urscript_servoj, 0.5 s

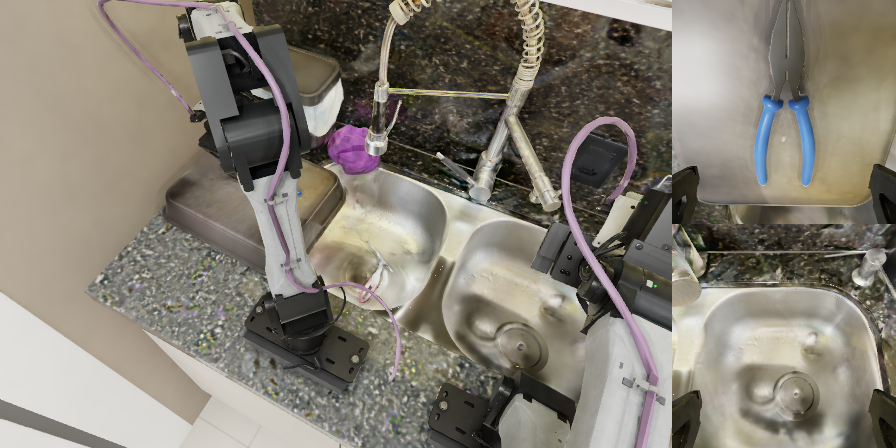R joints -5 39 37 -43 -4 -3, 232 -168 358, 71 0 -71, 0 -100 0, 89. L joints 48 104 86 -74 0 -41, 219 404 308, -1 -2 -100, 100 -2 -1, 89. Camera -200 -4 876, 51 27 -82, 47 -88 0
servoj([-0.0890, 0.6825, 0.6495, -0.7540, -0.0639, -0.0606]) # right
rq_move(0) # right
servoj([0.8373, 1.8073, 1.5018, -1.2863, 0.0012, -0.7090]) # left
rq_move(2) # left

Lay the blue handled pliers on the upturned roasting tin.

halt
